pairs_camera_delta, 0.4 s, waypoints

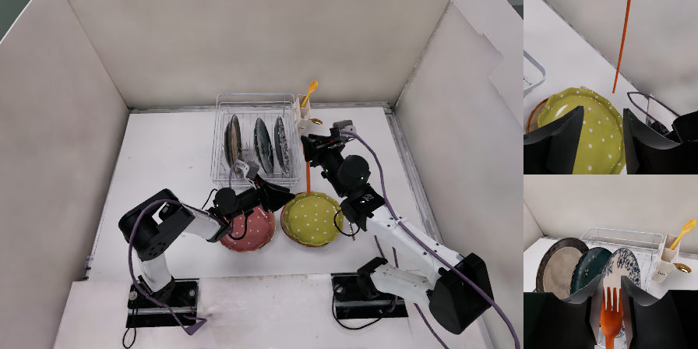R 128 -101 823, -40 -82 40, 90 -27 33, 20. L 76 53 895, 88 -45 13, 30 32 -90, 40. Camera 968, -1 -52 -86

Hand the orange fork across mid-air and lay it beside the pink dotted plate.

R: position x=-3 y=+12 z=+8 rotation rx=-1.6 ry=+0.7 rz=-2.1 grip=-20 | L: position x=+6 y=-5 z=-15 rotation rx=+2.1 ry=+2.8 rz=+0.0 grip=+1
